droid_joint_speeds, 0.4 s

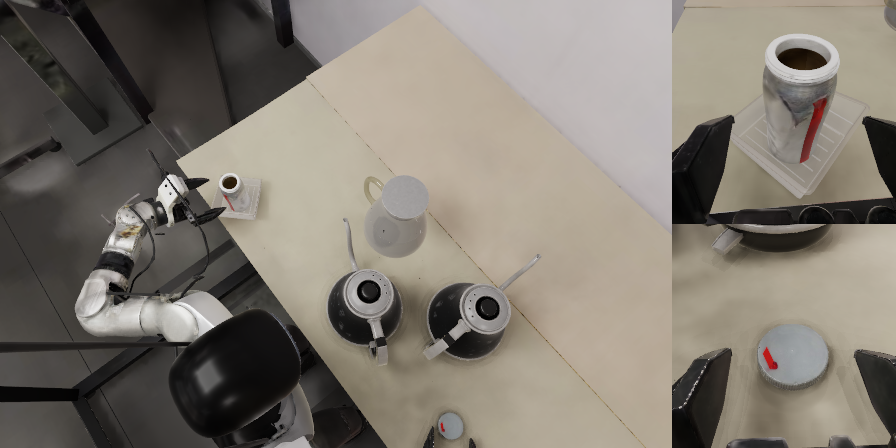R joints 10 -57 -3 21 46 -16 56, 235 -278 30, 69 58 -42, 64 -77 -1, 71. L joints 50 42 46 5 -56 -3 -51, 126 395 94, 92 -5 -38, -5 -100 0, 73. Camera 102 -88 996, 21 29 -94, 81 -59 0

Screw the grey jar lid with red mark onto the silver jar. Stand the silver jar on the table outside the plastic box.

[-0.23, 0.14, 0.14, 0.16, -0.14, -0.02, -0.05, 0.12, -0.26, 0.07, -0.19, 0.08, 0.11, 0.01, 0.16, 0.11]
